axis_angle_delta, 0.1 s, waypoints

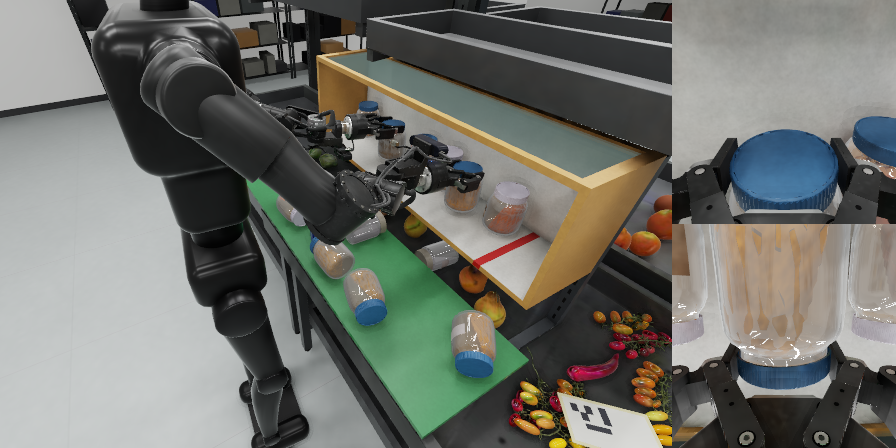R 593 -166 332, 98 11 -17, -12 99 -1, 69. L 574 147 334, 99 -7 -10, -7 -100 -1, 73. Camera -9 -719 769, 31 71 -63, 91 -41 -1

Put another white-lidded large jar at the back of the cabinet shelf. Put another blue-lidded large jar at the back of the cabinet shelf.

right position: 1.5 0.0 -0.1; rotation: -0.05 1.00 -0.07 2.5; gripper: 2.9
left position: 1.6 -0.2 -0.1; rotation: -0.28 0.93 -0.22 1.4; gripper: 3.2
